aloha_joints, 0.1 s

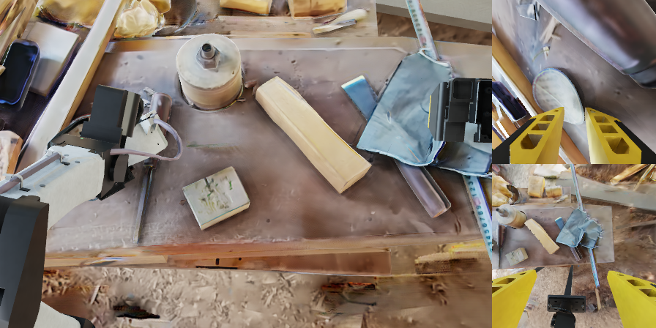R joints -12 76 97 -85 -6 -10, 270 -268 318, 46 2 -89, 1 -100 -1, 94. L joints -9 92 39 -17 -19 50, 311 237 19, 38 28 -88, -73 -50 -47, 27. Camera -32 -10 927, 35 2 -94, 5 -100 0
[-0.162, 1.614, 0.683, -0.290, -0.332, 0.866, 0.28, -0.202, 1.335, 1.700, -1.477, -0.102, -0.180, 1.00]

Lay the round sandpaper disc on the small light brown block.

[-0.158, 1.614, 0.694, -0.293, -0.317, 0.871, 0.28, -0.202, 1.335, 1.700, -1.477, -0.102, -0.180, 1.00]
